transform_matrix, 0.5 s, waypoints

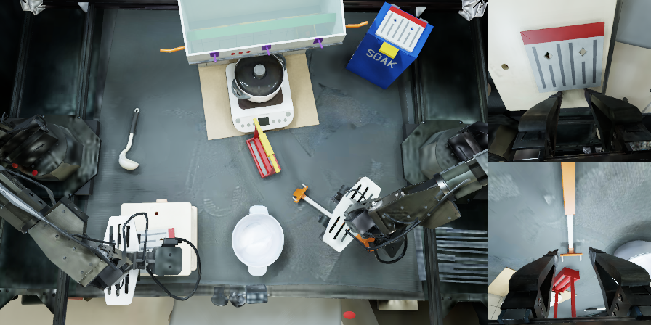R -122 -174 80, 10 14 -98, -81 58 0, 39. L -225 237 123, 1 1 -100, -100 -5 -1, 29. Camera -177 14 870, 20 0 -98, 2 -100 0
right matrix: -0.576 -0.811 0.101 -0.122 -0.799 0.585 0.141 -0.174 -0.173 0.000 -0.985 0.080; gripper: 0.039
left matrix: 0.046 -0.999 0.010 -0.225 -0.999 -0.046 0.007 0.237 -0.006 -0.011 -1.000 0.123; gripper: 0.029

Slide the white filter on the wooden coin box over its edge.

right matrix: -0.576 -0.811 0.101 -0.122 -0.799 0.585 0.140 -0.175 -0.173 0.000 -0.985 0.079; gripper: 0.038
left matrix: 0.051 -0.999 0.010 -0.224 -0.999 -0.051 0.006 0.213 -0.005 -0.010 -1.000 0.123
